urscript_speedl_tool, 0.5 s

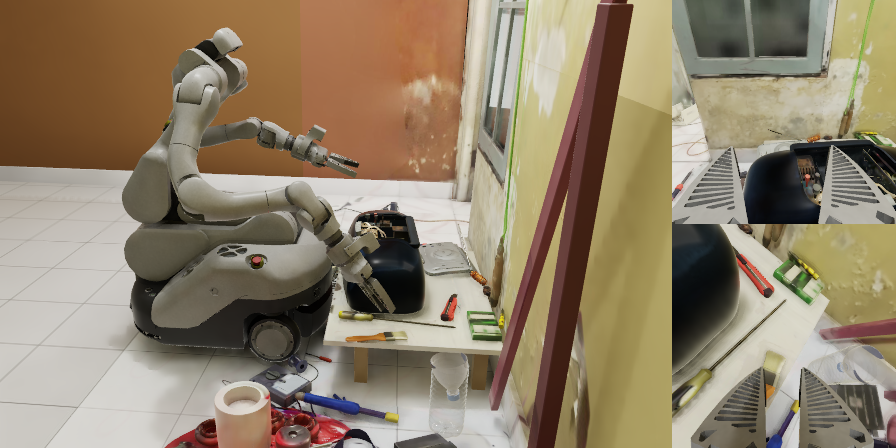R 140 792 1489, 58 81 -5, 41 -35 -84, 46. L 69 550 2080, 93 37 -9, -10 1 -100, 119. Camera 1065, 0 34 94, 100 0 0

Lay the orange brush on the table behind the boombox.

speedl(in_tool([-0.160, -0.055, -0.063, 0.12, -0.08, 0.63]), a=5) # right
rq_move(158) # right
speedl(in_tool([0.000, 0.000, 0.000, 0.00, 0.00, 0.00]), a=5) # left
rq_move(2) # left
